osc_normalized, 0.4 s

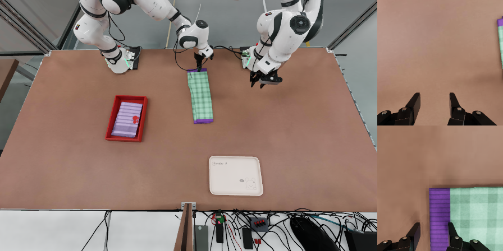R 28 84 20, -1 0 -100, 100 7 -1, 45. L 335 396 234, 0 0 -100, -16 -99 0, 46. Camera 825 23 939, -33 -1 -94, 0 100 -2

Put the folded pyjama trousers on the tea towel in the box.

[-0.001, 0.001, -0.003, -0.005, -0.003, -0.003, 0.99, 0.000, 0.000, 0.000, 0.000, 0.000, 0.000, -0.04]
